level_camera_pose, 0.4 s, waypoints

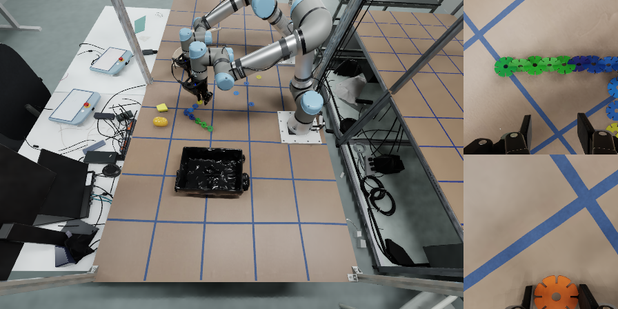R -245 1007 1190, 0 100 0, -81 0 59, 45. L -126 843 799, 0 100 0, -81 0 58, 44. Camera 1018, 4 88 48, 100 -5 0
R439752548500600500419500559045 L468711450500600500419500558044

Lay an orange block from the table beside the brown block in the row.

R439750548500600500419500559036
